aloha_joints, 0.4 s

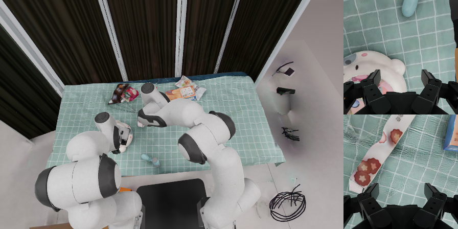R joints 30 29 1 -108 -10 142 -23, 573 82 105, 14 -3 -99, 29 -95 7, 79. L joints 9 -8 -3 -161 -6 151 67, 365 282 98, -3 -5 -100, -98 20 2, 73. Camera -99 6 1248, 50 -3 -87, -5 -100 0
[0.150, -0.138, -0.048, -2.806, -0.104, 2.632, 1.176, 0.85, 0.527, 0.503, 0.023, -1.878, -0.181, 2.481, -0.404, 0.93]

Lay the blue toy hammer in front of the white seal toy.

[-0.013, -0.220, -0.133, -2.894, -0.220, 2.632, 1.240, 0.74, 0.401, 0.581, -0.019, -1.760, -0.182, 2.511, -0.502, 1.00]
